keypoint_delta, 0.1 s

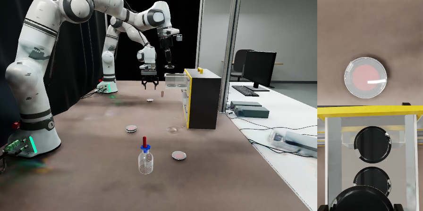R 72 118 1135, 19 98 4, -5 5 -100, 61. L -69 357 1489, 0 100 -2, -100 1 7, 80. Camera 462, 0 32 95, 100 -1 0

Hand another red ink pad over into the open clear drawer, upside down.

R505500502499503451502496531 L500504499503498502494500502
